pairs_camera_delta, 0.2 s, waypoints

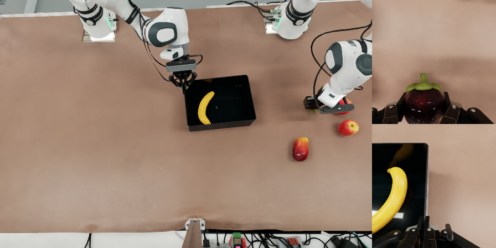R -7 -155 1041, 10 82 56, -99 11 1, 6. L 601 -86 1050, 4 31 95, -100 9 2, 56. Camera 1028, -5 -32 -95

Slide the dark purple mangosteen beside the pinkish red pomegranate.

R: position x=+0 y=+0 z=+0 grip=-6 | L: position x=+0 y=+4 z=+7 rotation rx=+0.0 ry=+0.5 rz=-0.2 grip=+15
